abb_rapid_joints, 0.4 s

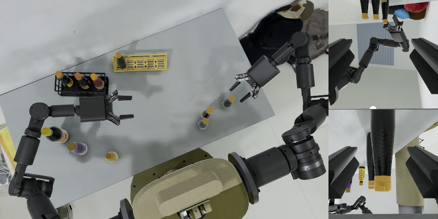R joints -80 43 103 -78 93 124 75, 291 -395 116, -24 75 -61, -95 -31 -1, 55. L joints -131 -69 140 -78 -117 70 -99, 393 58 243, -28 -93 -24, 96 -29 0, 62. Camera 121 34 1503, 17 -7 -98, -39 -92 0
T_ROB_R: MoveAbsJ [-80.3,43.0,102.8,-78.0,93.3,124.0,74.6], vmax, fine, tool0;
T_ROB_R: g_MoveTo 54.6;
T_ROB_L: MoveAbsJ [-131.3,-68.9,140.4,-77.8,-116.7,69.5,-99.1], vmax, fine, tool0;
T_ROB_L: g_MoveTo 62.5;

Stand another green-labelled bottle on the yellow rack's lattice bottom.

T_ROB_R: MoveAbsJ [-81.4,43.9,102.7,-79.2,93.0,123.1,75.3], vmax, fine, tool0;
T_ROB_R: g_MoveTo 55.4;
T_ROB_L: g_MoveTo 63.2;
